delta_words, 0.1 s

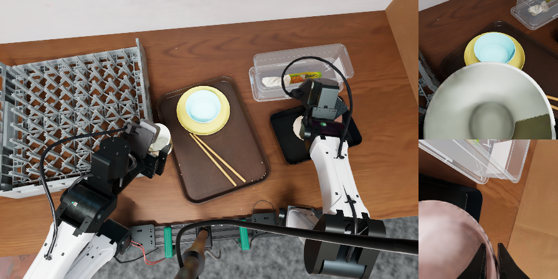R 346 732 331, 54 64 55, 54 -76 36, 8. L -144 670 203, 37 61 70, 88 0 -47, 74. Camera 906, -1 96 29, 100 1 0

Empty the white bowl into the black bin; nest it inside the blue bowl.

R left 38 up 10 away 11 tipaway 5 cw 1 tipleft 10 close 8 L right 0 tipaway 0 close 40
